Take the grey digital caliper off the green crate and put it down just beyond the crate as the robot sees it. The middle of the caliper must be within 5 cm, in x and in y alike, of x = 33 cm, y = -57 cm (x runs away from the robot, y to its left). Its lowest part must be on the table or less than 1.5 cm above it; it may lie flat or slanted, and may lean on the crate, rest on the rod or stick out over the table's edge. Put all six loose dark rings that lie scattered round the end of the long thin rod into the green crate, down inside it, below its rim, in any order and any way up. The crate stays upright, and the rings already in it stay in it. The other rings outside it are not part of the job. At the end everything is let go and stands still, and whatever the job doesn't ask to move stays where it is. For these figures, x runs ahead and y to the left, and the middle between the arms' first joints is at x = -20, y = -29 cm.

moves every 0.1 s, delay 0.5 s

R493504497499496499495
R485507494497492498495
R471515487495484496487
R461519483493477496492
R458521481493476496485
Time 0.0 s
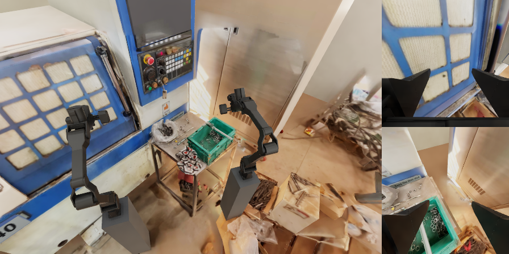C547 R561698481480567572596500527086 L368662426474532591596499527086

R461519483493477496500
R467515485494481496488
R473513488495485497500
R481509492497490498492
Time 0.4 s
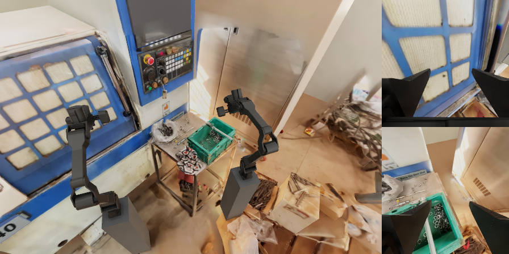C547 R551703476470572562589499545064 L368662426474532591596499527086

R487506495498493499500
R494501498499496499500
R497500499
hold
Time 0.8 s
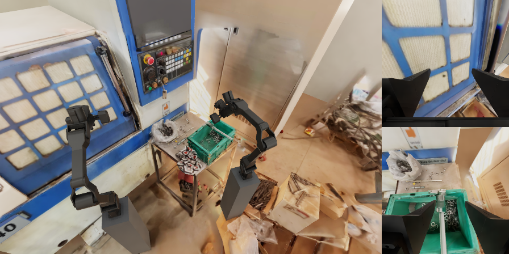C547 R539710471459578547575500566054 L368662426474532591596499527086

hold
hold
R498509501501500501500
R497517502502500502500
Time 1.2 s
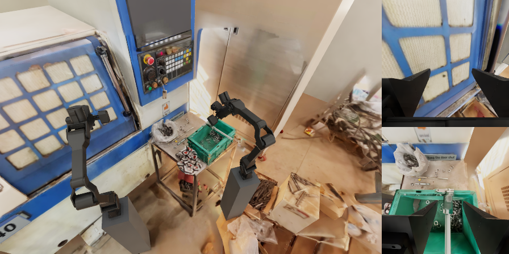C547 R535712469457581541569501572051 L368662426474532591596499527086

R495526502503499503500
R494530503503499504500
R495530502502499503500
R497526502
R498519501
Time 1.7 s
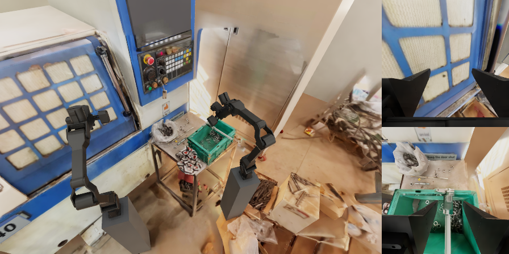C547 R534714469457580541569500572051 L368662426474532591596499527086

R499515500
R500506500501500501460
R500502500501500501460
R500500500501500500472
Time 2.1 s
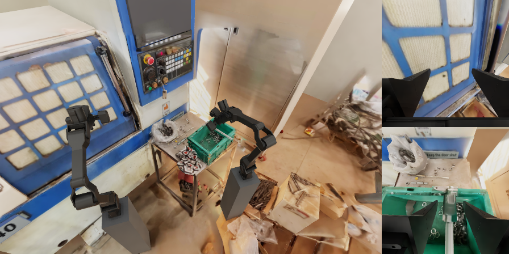C547 R533726470453577544568500573051 L368662426474532591596499527086

R500499500500500500484
R499499500500500500484
R499499500500500500484
hold
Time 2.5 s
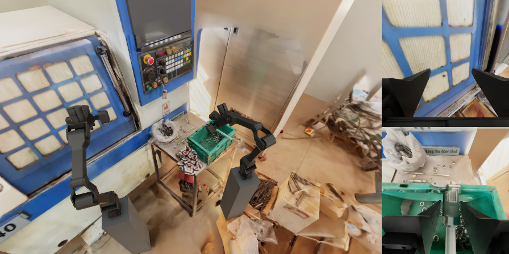C547 R532731470453576544568500573031 L368662426474532591596499527086

hold
hold
hold
R500488500
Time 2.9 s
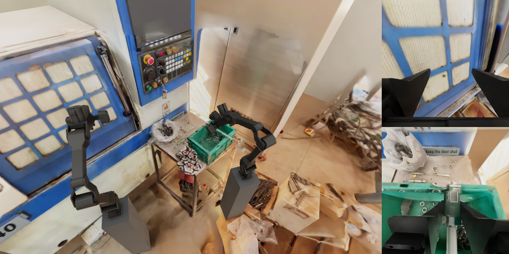C547 R532731470453576544568500573026 L368662426474532591596499527086

R500478500
R495469514501504500490
R490467528501508501490
R483480548502513501490
R479495561502517501490
R476503566501519501490
R476501566502519501490
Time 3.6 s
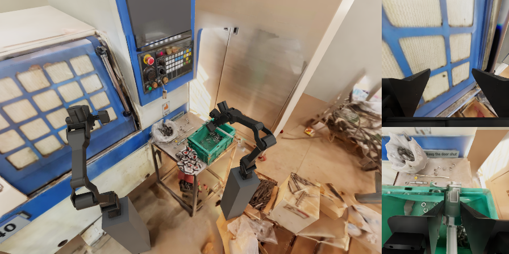C547 R532725471453577544569500573026 L368662426474532591596499527086

R476500565502518502490
R476502565502518501490
R478509562502518501490
R479515559502517501490
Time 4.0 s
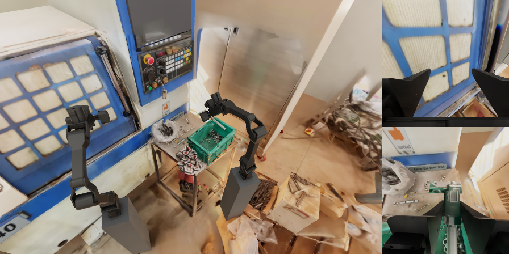C547 R525720491462575554581499558026 L368662426474532591596499527086

R486534539500512500490
R492547520498507500490
R496553507498504500490
R497552503498502500490
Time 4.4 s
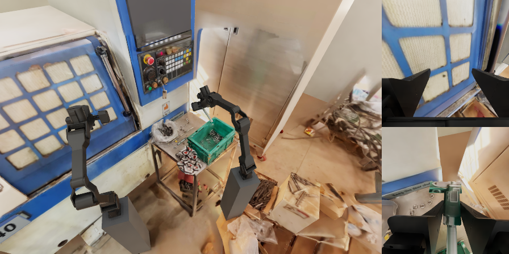C547 R516722517477573564593498536026 L368662426474532591596499527086

R499545502
R500542501499501499490
R499537500
R499533500
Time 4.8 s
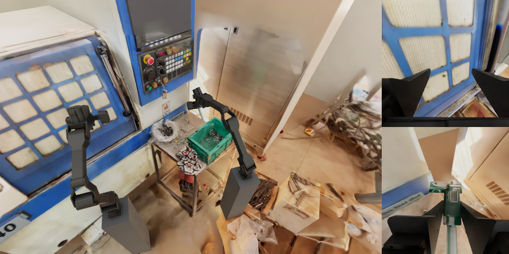C547 R511740530488574566598498521026 L368662426474532591596499527086

R500523500
R500515500
R500506500500500501517
R500503499500500500517
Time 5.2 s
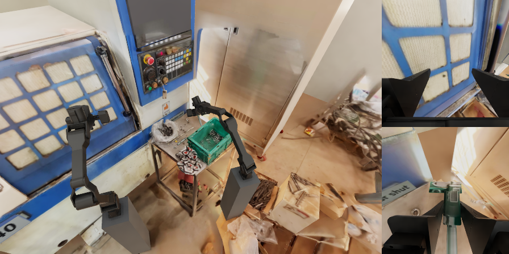C547 R511757530489575565598497520026 L368662426474532591596499527086

R500502499500500500515
R500503499
R499502499
R500502499
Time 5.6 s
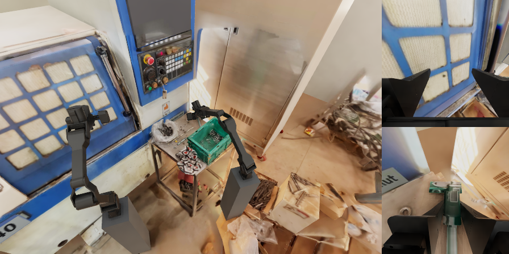C547 R510763530489575566598497520026 L368662426474532591596499527086

R501502499
R501502499
hold
hold
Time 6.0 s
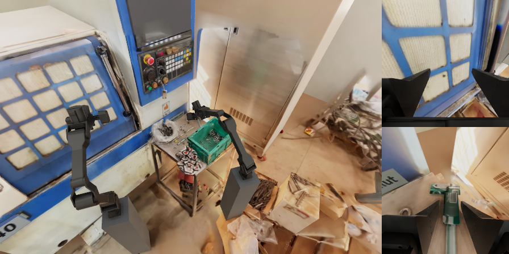C547 R510763531489574566598498520042 L368662426474532591596499527086

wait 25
R500489500
R499480500
R487471494499490499500
R474467487498480499500
R466478482497473499500
R465489481497472499500
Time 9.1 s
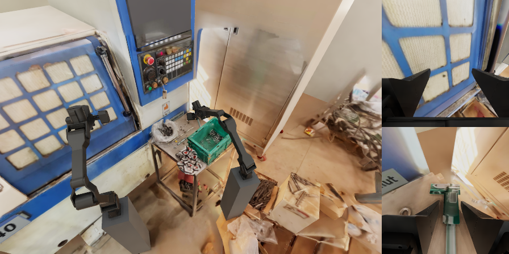C547 R511763530489575565598497520042 L368662426474532591596499527086

R471497484497476499500
R476501486498480499500
R483501491499486499500
R488500495499490499500
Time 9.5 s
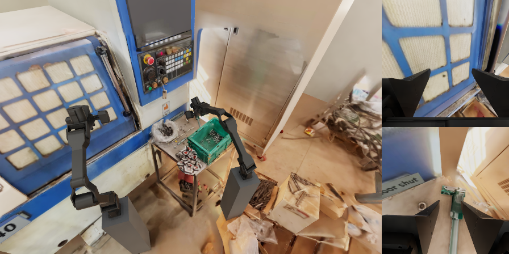C547 R504754527479577560593497537042 L368662426474532591596499527086

R494498498500495500500
R498497500
R500497501
R500496502
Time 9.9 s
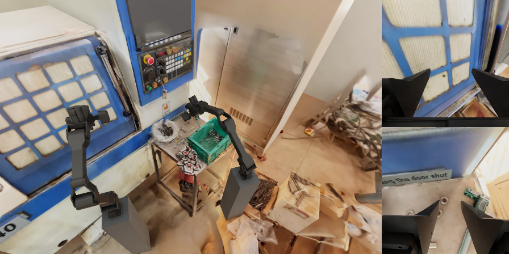C547 R494754521463580546578500563042 L368662426474532591596499527086

R500497502
R500496502
R499498501
hold
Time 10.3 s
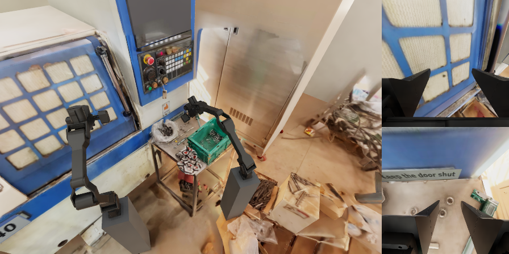C547 R491755519460581543573500568042 L368662426474532591596499527086

hold
hold
hold
R497509501
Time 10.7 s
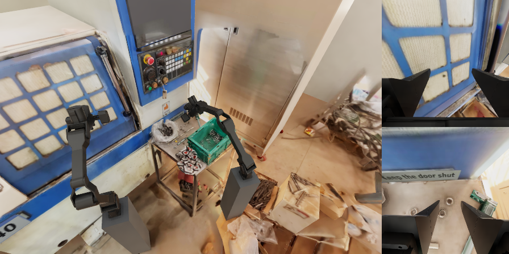C547 R491754520460581543573500568042 L368662426474532591596499527086

R495518504499500499500
R495523504
R496521503498500499500
R498516502
R499512501
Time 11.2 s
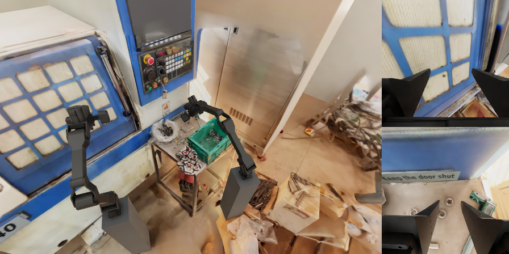C547 R491755520460581543573500568042 L368662426474532591596499527086

R500507500500500500494
R500504500500500500494
R500504499500500500469
R500504499500500500475
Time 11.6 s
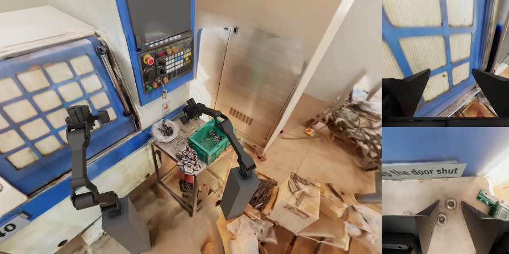C547 R490763521461582542573500569042 L368662426474532591596499527086

R501505499499500499484
R501504499499501499493
R500503499499500499493
R501503499500500500493
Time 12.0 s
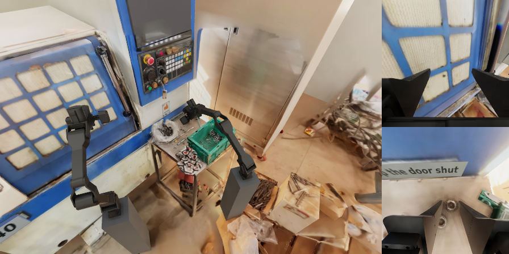C547 R489764521460581543573500569023 L368662426474532591596499527086

hold
R501502499
R500502500
R500502500
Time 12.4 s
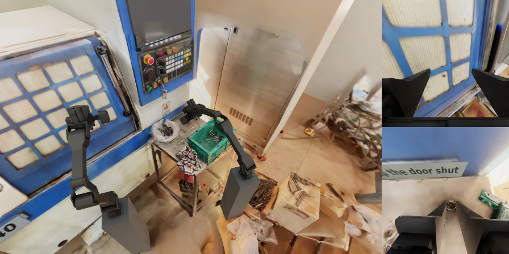C547 R489763521460581543573500568015 L368662426474532591596499527086

hold
hold
R500491499
R501481499
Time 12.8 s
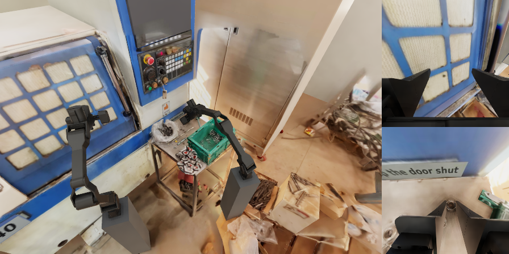C547 R489763521460581543573500568015 L368662426474532591596499527086

R506464488499500499490
R509448478499499499490
R514442468499498498490
R517446463498498497490
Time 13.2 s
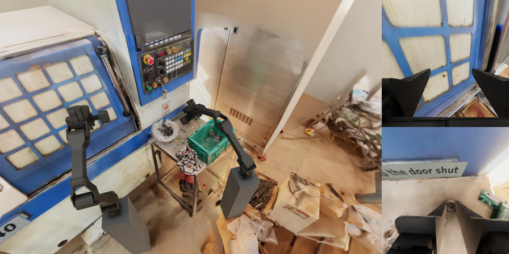C547 R489763521460581543573500568015 L368662426474532591596499527086

R522454457497499496490
R524458453497499496490
R527461451497499497490
R527463450497499497490
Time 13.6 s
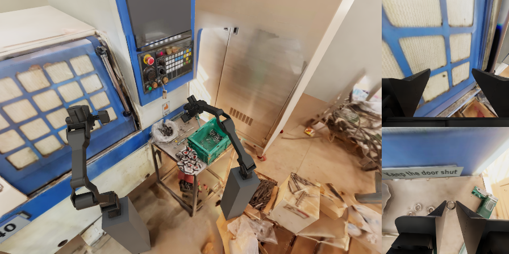C547 R493748513463584539572500569015 L368662426474532591596499527086

R528466449496499497490
R530469449497499496490
R532486448497498497490
R533501448497499498490
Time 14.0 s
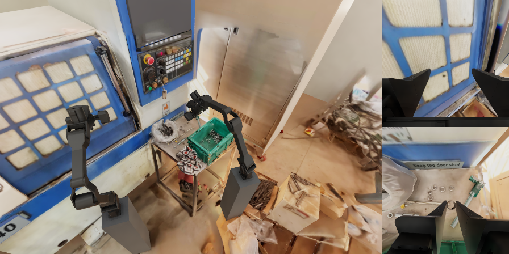C547 R502732495467588533571499571015 L368662426474532591596499527086

R531523454498499498490
R529536461499499499490
R523544470
R518545476500499500490
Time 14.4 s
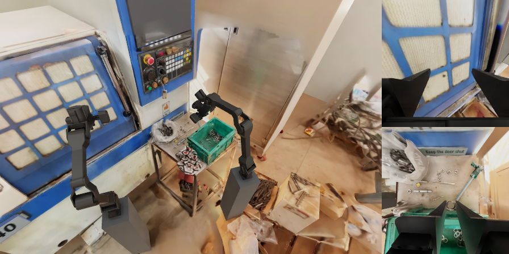C547 R513721477472592528570499572015 L368662426474532591596499527086

R512546485
R508544491500500500490
R502538497
R499532500501500500490
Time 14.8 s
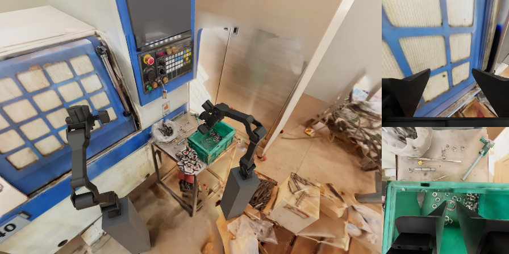C547 R525732459474594524569500573015 L368662426474532591596499527086

R498522502
R499515502
R498505502501500501519
R498499502501500501519
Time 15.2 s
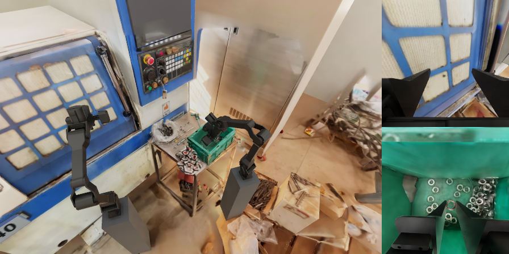C547 R530750452475594523568500573015 L368662426474532591596499527086

R498497502501500501516
R498497502
R499497501
R498496502
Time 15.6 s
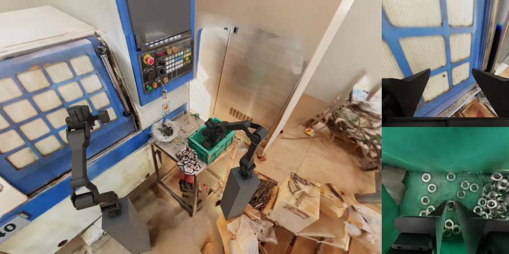C547 R531760452476594523568500573016 L368662426474532591596499527086

R499498501
hold
hold
hold
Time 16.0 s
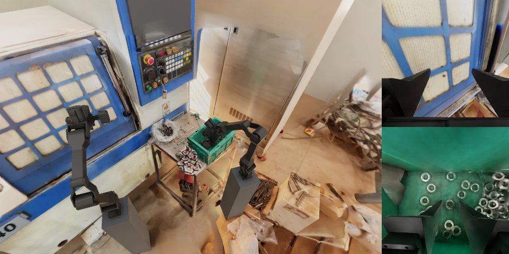C547 R530760452476594523568500573033 L368662426474532591596499527086

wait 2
R500489500
R500479499
R498459502
R496445506501500501500
R489437515
R484440521501500501500
